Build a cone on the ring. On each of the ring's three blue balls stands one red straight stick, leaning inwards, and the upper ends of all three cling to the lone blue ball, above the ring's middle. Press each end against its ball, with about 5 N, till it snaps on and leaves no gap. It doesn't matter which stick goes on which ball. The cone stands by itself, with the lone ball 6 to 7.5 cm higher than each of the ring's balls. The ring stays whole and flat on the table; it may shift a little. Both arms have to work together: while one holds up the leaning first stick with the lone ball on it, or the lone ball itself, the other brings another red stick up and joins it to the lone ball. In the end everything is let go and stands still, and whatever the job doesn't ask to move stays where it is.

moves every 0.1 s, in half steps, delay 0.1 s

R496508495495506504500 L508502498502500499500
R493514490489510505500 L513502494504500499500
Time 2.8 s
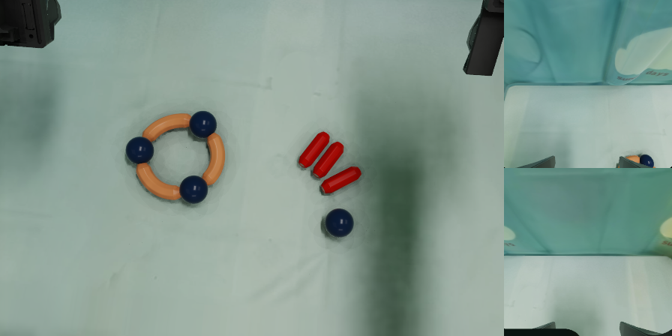C574 R558607312507567574600499492074 L446608320509569571599498490074

R478536475472522512460 L537514477508502498478
R462556461456532519460 L559528460510506497478
R440584451437540526470 L586550436509508495490
R430604439423546530492 L596556429509508495509
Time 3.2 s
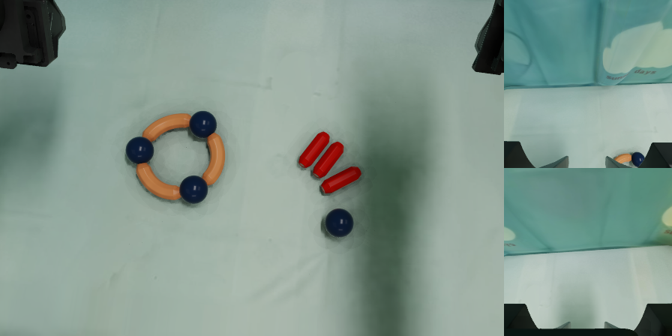C574 R553609311508573568599504484030 L453609315513566574599498485048

R424610430418548532509 L601558425511508495500
R422606425415548531500 L600558428511506495500
R420596423417548530500 L600556430512504492500
R418590426418548532500 L601556432512504490500
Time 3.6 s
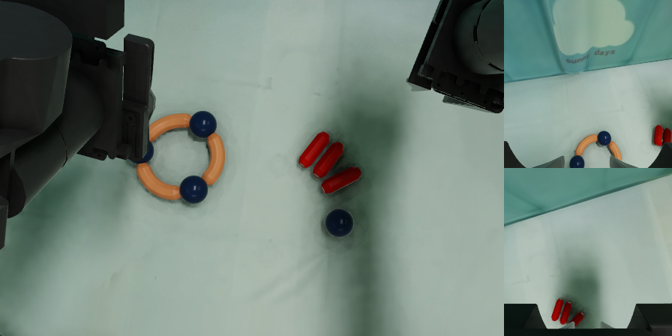C574 R540625304506595532592508461030 L475619299526562574595498469052

R422580431425542528500 L603554431514504490500
R426574438431538526500 L605552432513504488500
R442556450445528518500 L611552429513506488500
R455542461456522515500 L613558430511506488500
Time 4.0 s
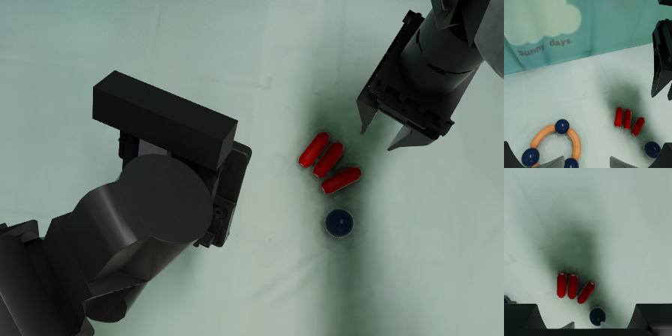C574 R531636297498600502583503445030 L491626286536557574591497458052

R474524474471514508500 L610562427512506490500
R484514482482508503500 L608562427512508490500
R490508486488504501500 L597558433510508493500
R492508488490502501500 L586556438509508495500
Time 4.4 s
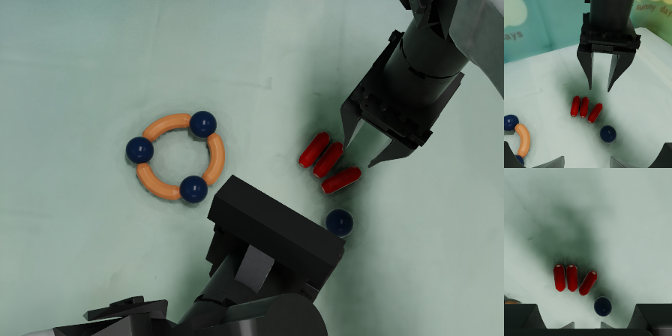C574 R528639295494599492580500439030 L513637270547552571584499445052

R492508488490502501500 L560546454506506498500
R494508487490502501500 L543534467504504501500
R495508489490500501500 L525514485
R498506492494500500500 L515504496503498497500
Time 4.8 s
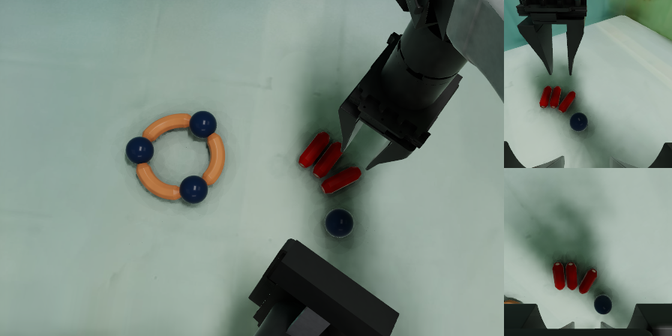C574 R527639294493599490579499439030 L519644263549552569581502441052

R499504496 L506504500
L502506501
L500508500
L500510500
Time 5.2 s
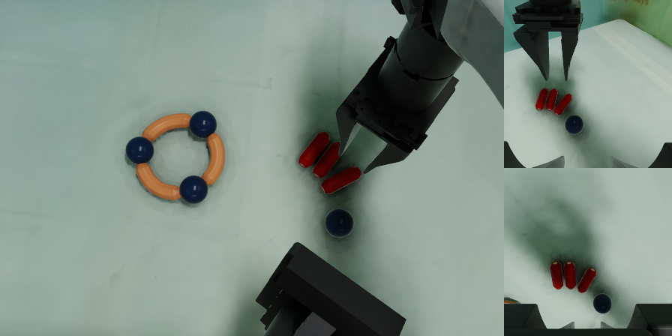C574 R527640294493599488579498439030 L521643263550551570581501441052

L500510500
L500510500
L499506498
hold
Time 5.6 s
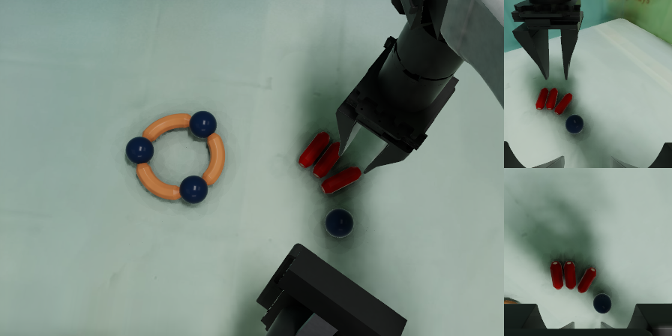C574 R527640294493599488579498439030 L521644263550551570581502442052

hold
hold
hold
R495510510502500501488 L511500509499502496500
R490522522507502502488 L523500516500504492500
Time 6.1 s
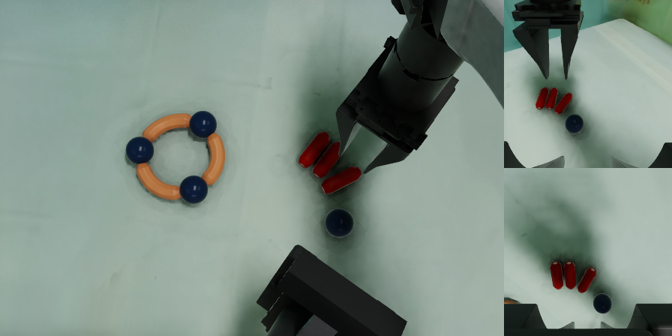C574 R527640294493599488579498439025 L521644263550551571581501442052

R476548534507502504500 L530512539501506489500
R468574540507502504500 L530528560503506489500
R467584530501500504500 L518546570503506495500
R472580518497500503500 L510558566502506499500
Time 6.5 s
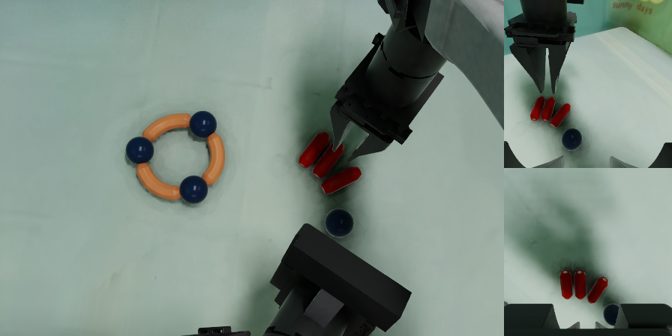C574 R524646297492599490579500439017 L524647270551547572582497443052

R483560513 L514552550501508502500
R490548509 L517546539501508502500
R494538502500500500500 L518538526499508502500
R498536499 L514534521499508502500
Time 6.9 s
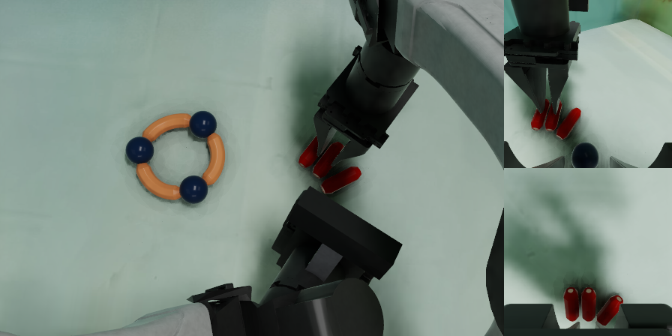C574 R522654299492599489580500439017 L525656279549549573583500444052

R498530494496500499500 L510520514499506502500
R500524492 L509510508
R500518494 L507500504
R500514494 L507498504
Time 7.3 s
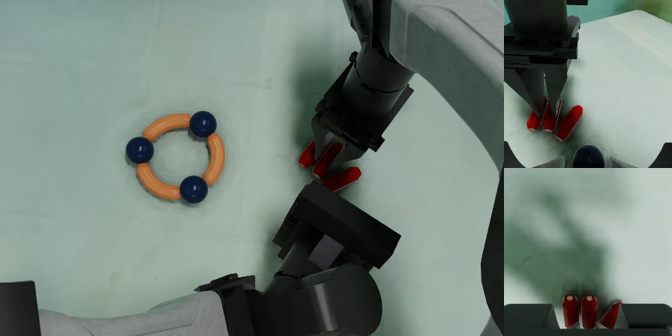C574 R521657299492599488580500440017 L525660281548550572583501444052

R501512496 L505498503
R500512494
R500512494
R501512496
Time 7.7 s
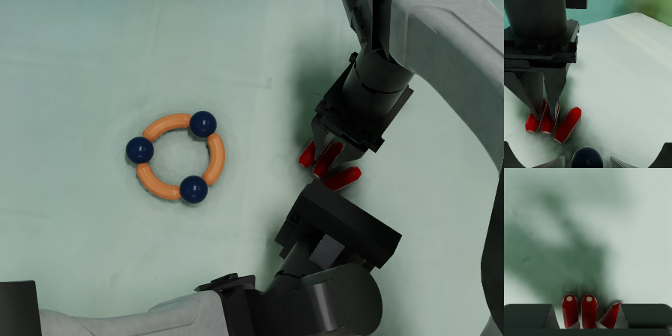C574 R521657298492599488580499440017 L526660281549550572583500444052

R501508498
hold
hold
hold
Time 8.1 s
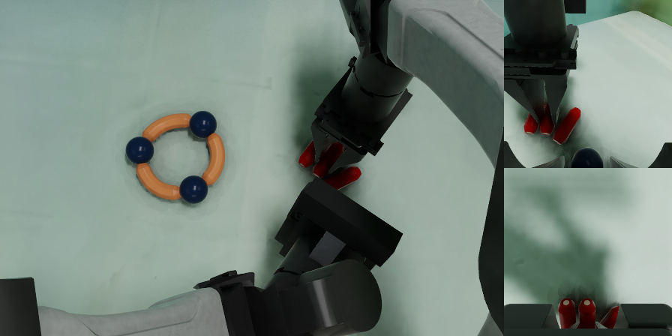C574 R521659298492599487580499439017 L526660281550550571582501442052

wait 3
R500498500
R498498499500502500500
R498496499500502500517
R498496499500502500517
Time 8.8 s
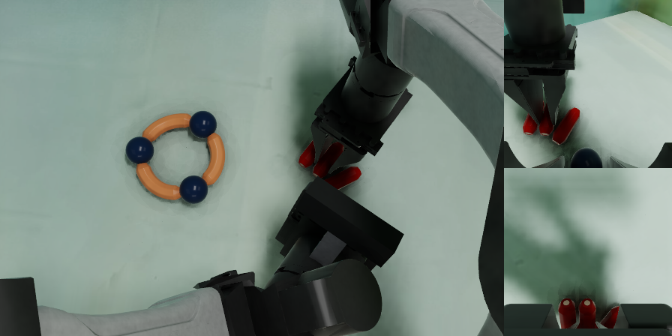C574 R521659298492599487579498439027 L526660281550550571581501442052

R500496500502500499507
hold
R500496500502500499491
R501496502502500499491
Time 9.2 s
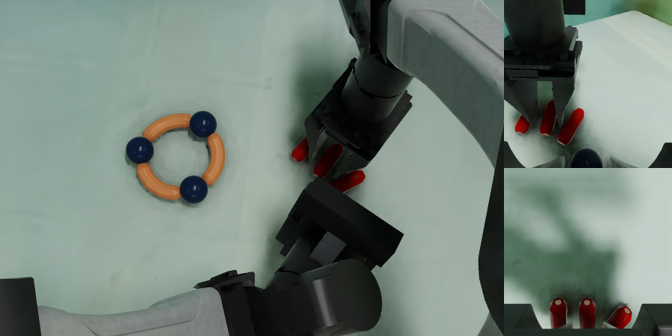C574 R521659298492599487579498439030 L526660281550550571581501442052

R499498504
R498502507504500501500
R498510507
R500516506
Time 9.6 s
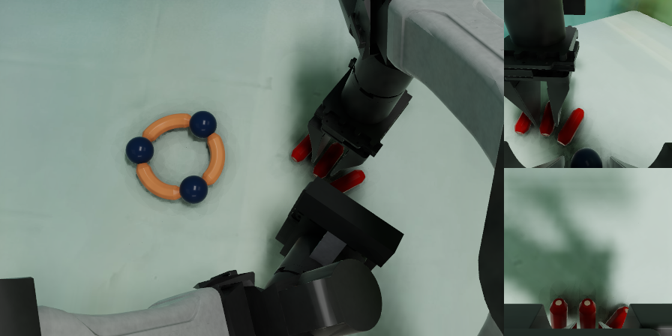C574 R521659298492599487579499439025 L526660281550550571581501442052

R501514502
R500512500499500498500
R499508498
R500506500
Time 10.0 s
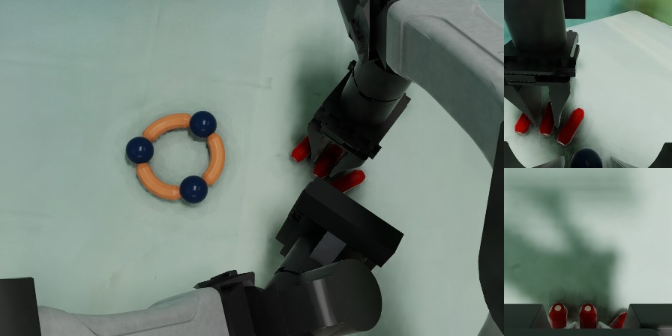C574 R521661298492599488579499439025 L526660281550550571581501442052

R502506499
R502506499
R502506499
R502506499
R502506499
R502504499
hold
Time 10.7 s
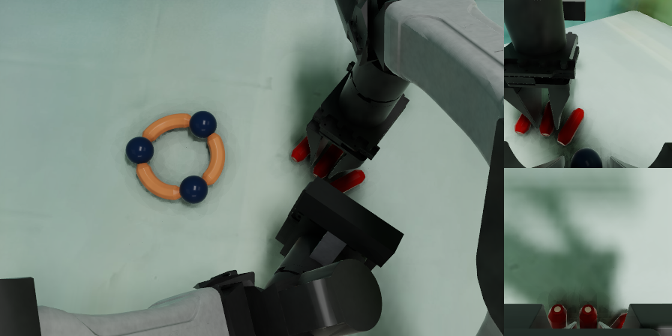C574 R521661298492599488579499439025 L526660281550550571581501442052

hold
hold
R500500500501500502475 L500500500501500502460
R500500500501500502475 L500500500501500502460
R500500500500500500486 L500502500499500502462
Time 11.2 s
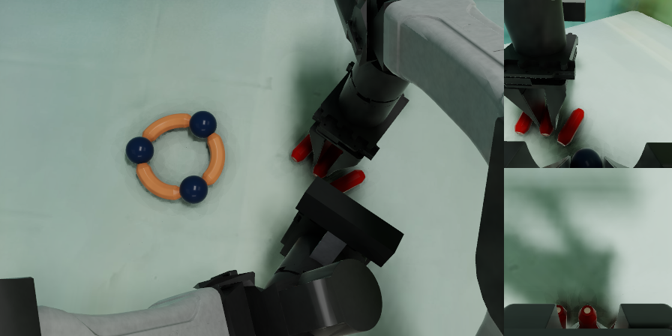C574 R521661298492599488579499439015 L526660281550550571581500442035

R502500499500500500487 L498504499499500502470
R502500499500500500487 L496504499499500502470
L494506500499500502470
R502498499 L491498498499500504490
R501496498 L489490497498500507490
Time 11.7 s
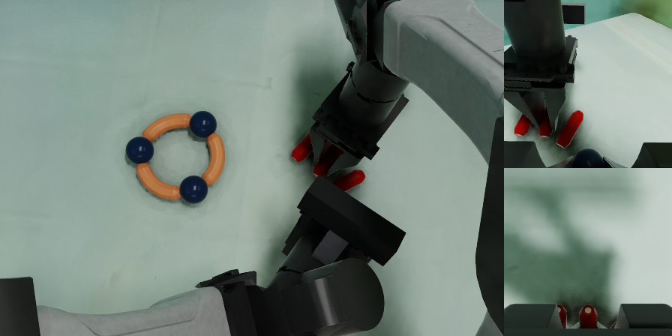C574 R521661298492599488579499439014 L527660281550550571582500442031

R501486498 L488466495
R503478495498500499490 L490440495499502502490
R503466495 L484426496499506496490
R501454498 L479428498498510492490
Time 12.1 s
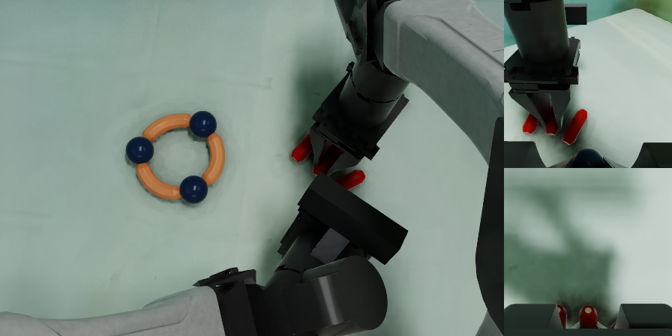C574 R521661297492599486579498439014 L525654281549551571582502442031

R499444504 L452450501494514493490
R498438509 L430476497491518498490
R497438511509500502490 L411496494490520503490
R495440512511498501490 L409500489488522503490
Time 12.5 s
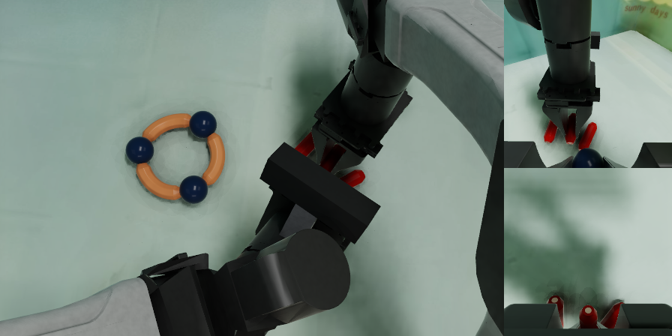C574 R522658297493599484579496439014 L518645284553549569580496441031

R482446530528490502490 L413496487488524501490
R468452549545482504490 L417492486489526499490
R445450564564470507490 L418496484489528497490
R431452570579462508490 L417502478487530499490
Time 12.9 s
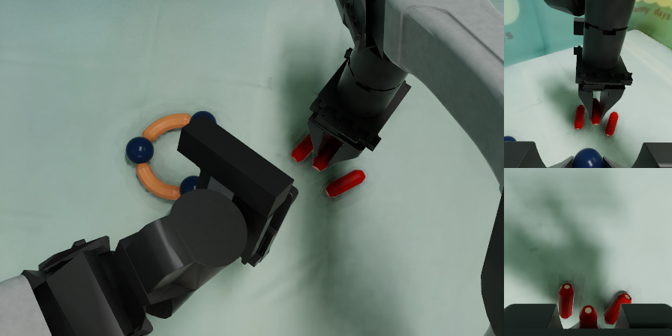C574 R518653300493600497583504444014 L501640287559549564577490437031

R423452564584458509490 L420504475485530500490
R420450560586456509490 L423502472485532500490
R417444559588456508490 L427502469487534498490
R415438558590456508490 L426504467487536498490
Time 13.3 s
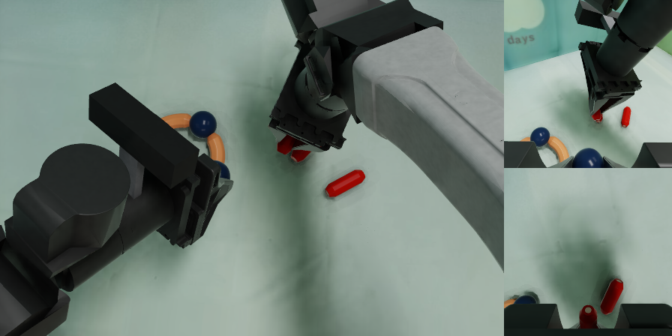C574 R507650303488596526592521466014 L488636290562548561575486435031

R414432554592456509490 L430504466488538495490
R412428550592456509490 L434500467488538495490
R413424544593456511490 L440486471493538491490
R412418540593456511490 L442470479499538490490
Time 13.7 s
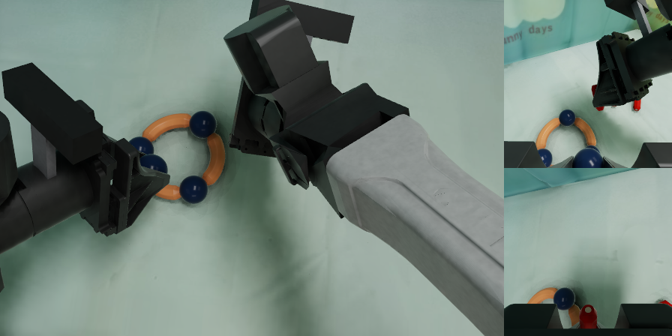C574 R495647305475580555595530500014 L472636291566551556572480433031

R409410532595456512490 L441470484501536489490
R408404526596456514490 L441474484501534489490
R409400516596458516490 L441478482499532490490
R409394509596458516490 L443476483499528490490
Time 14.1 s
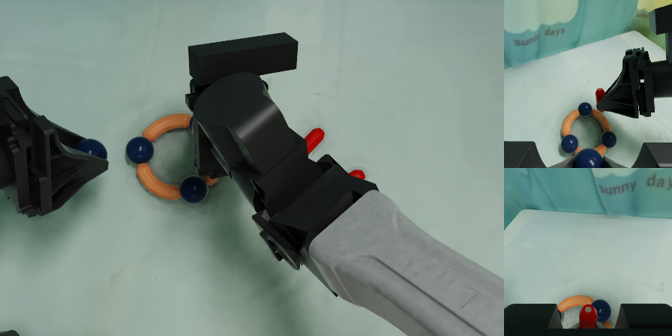C574 R483644305457555572590526534014 L458632294570550551567477430031

R415402501592460515490 L452476485499524488490
R420416496587460513490 L463478486499520488490
R435450492569466507490 L482482487499514488490
R446474486553470504490 L493484490497508488490
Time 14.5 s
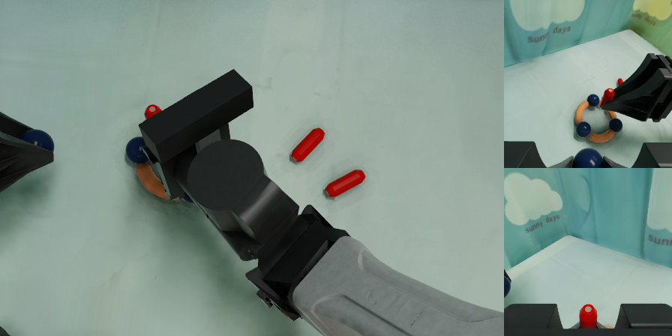C574 R471638303439524576579512560014 L446630295574550544562471427031

R457486494534480503490 L505486490500506492490
R465496502521486502490 L509488495502504493490
R473500508514492504490 L510490497504504493490
R478506510512494505490 L508490500505502495490
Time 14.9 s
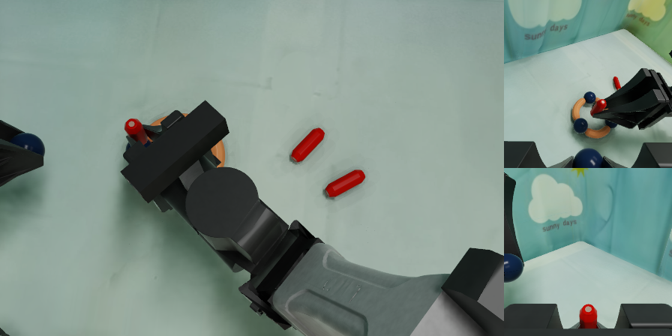C574 R466642301433516572573502568014 L445629293576549542560468427031

R480508510510496505490 L507492502505502495490
R482508509507496504490 L505492503505502495490
R485500506505496505490 L505492503503502495490
R487494506505496503490 L503494503
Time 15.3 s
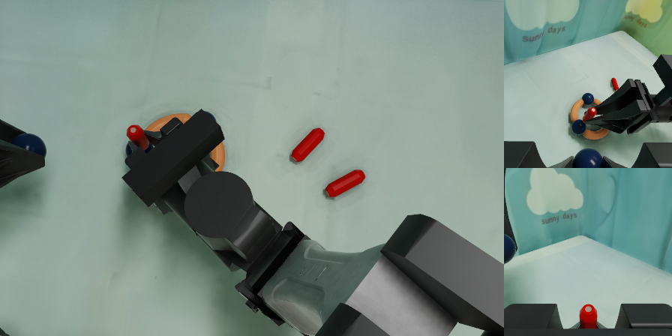C574 R465648302433517572573501568014 L446628293578548541559468426031

R487486506505496503490 L502496501
R488486503505496503490
R488486503505496503490
R488486503505496503490
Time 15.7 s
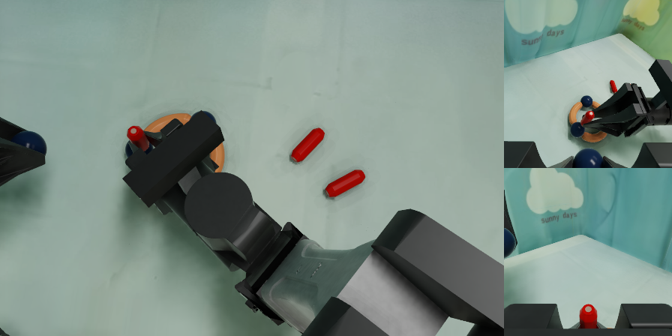C574 R465648302433516572573501568014 L446627294578546541558468426031

R488486503505496503490
R488488503505496503490
R489488505505496503490
R489488505
R493490504
R497494503
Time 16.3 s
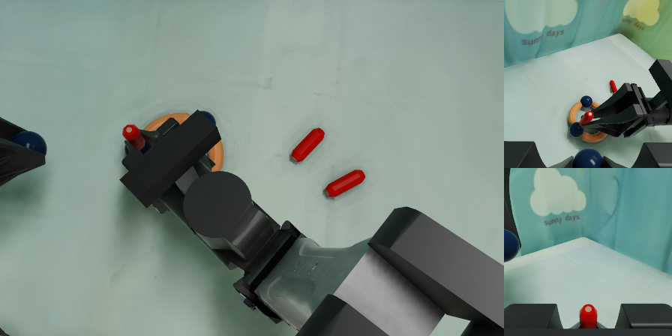C574 R464647302431515571572500570014 L446627294578546541558468426031

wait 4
R499502502
R497502503
R497502503
R499504502
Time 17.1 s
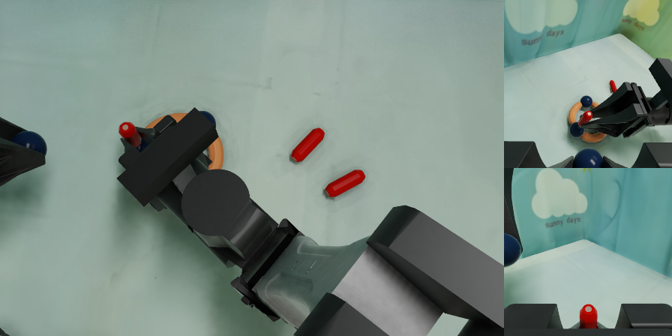C574 R463647303431514571571500570014 L446627294578546541558468426031

R501504502
R500506500
R500508500
R500510500
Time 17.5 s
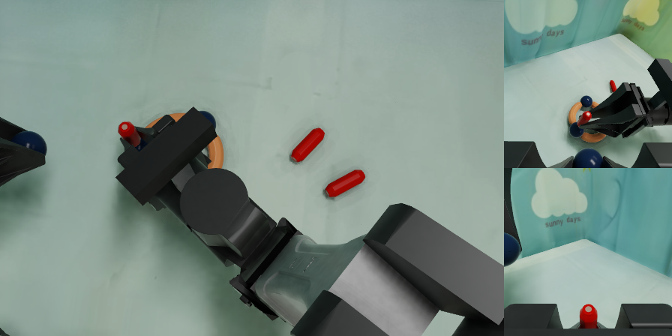C574 R463647303431514571571500570014 L446627294578546541558468426031

R500508500
R502506499503502503490
R505510496505502505490
R509522493502500499490
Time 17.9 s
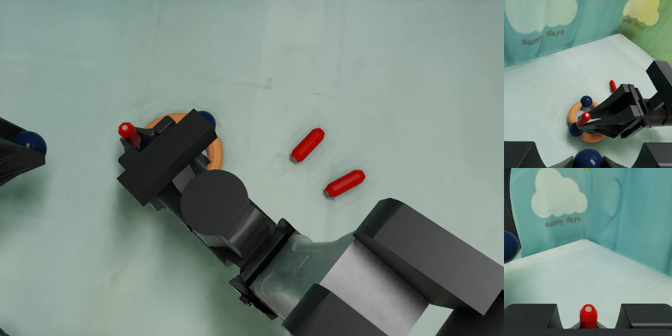C574 R462648303430512571571500570014 L446627294578546541558468426031

R511532488496500495490
R513532488494500493490
R515532487493500491490
R515532487493500491490
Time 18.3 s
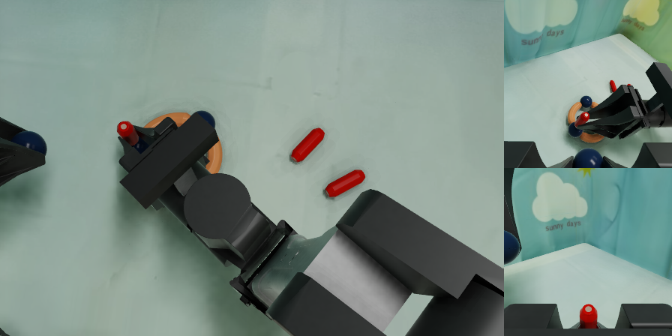C574 R462648304430509571571500570014 L446627294578546541558468426031

R515534487493502491490
R515534487493502491490
R515534487491502492490
R513534488491500492490
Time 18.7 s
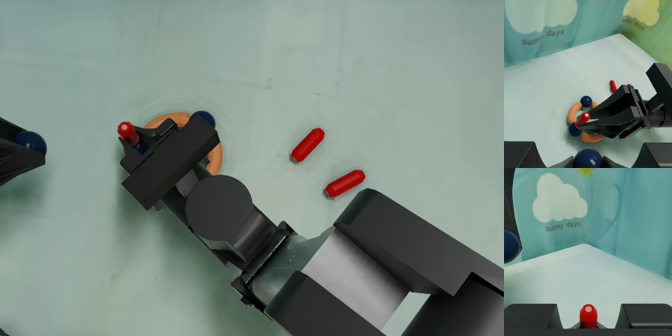C574 R462648303430509571571500570014 L446627294578546541558468426031

R510532491491500490490
R508530491491500492490
R507530494491500492490
R505526495491500490490
R503522497491500490490
R501516498493500491490
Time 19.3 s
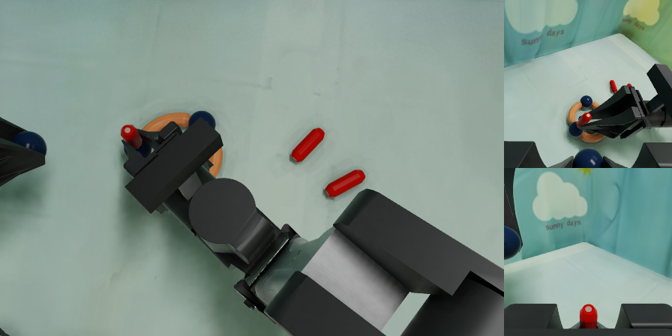C574 R463649303430509571571500570014 L446627294578546541558468426031

R499510498494500493490
hold
hold
hold
hold
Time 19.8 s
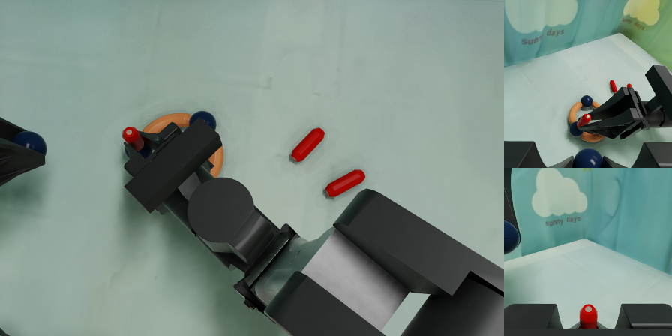C574 R463650303430511571571500570014 L446628294578547541558468426031

hold
hold
R502504499500500500490
R503506497503500503490
